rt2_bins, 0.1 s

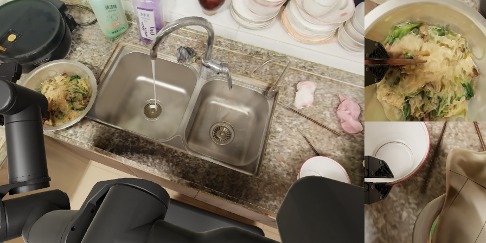R 265 -274 64, 23 16 -96, -40 -88 -24, 8. L 201 713 58, 24 9 -97, 36 -93 0, 9. Camera 61 159 800, 35 13 -93, 33 -94 0

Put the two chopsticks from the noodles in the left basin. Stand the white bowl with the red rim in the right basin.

0 128 131 133 128 128 128 255 128 127 136 128 127 127 255
